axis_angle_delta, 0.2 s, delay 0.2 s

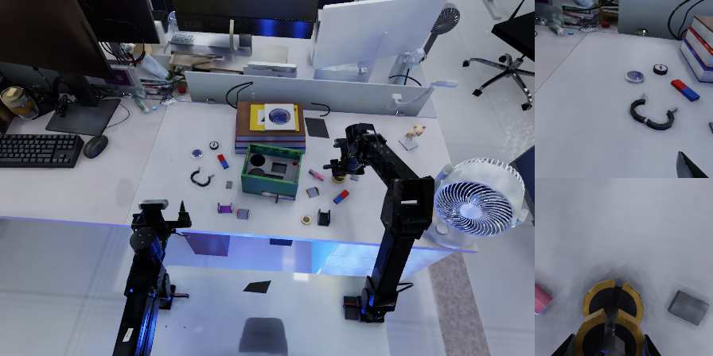R 437 -247 58, 25 4 -97, 15 -99 -1, 39. L 243 315 117, 97 6 -23, 8 -100 4, 88. Camera -137 9 932, 52 1 -85, 5 -100 2

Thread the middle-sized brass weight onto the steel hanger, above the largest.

right position: 0.3 0.2 -0.3; rotation: 0.16 0.71 0.69 0.1; gripper: 2.8
left position: 0.0 0.0 0.0
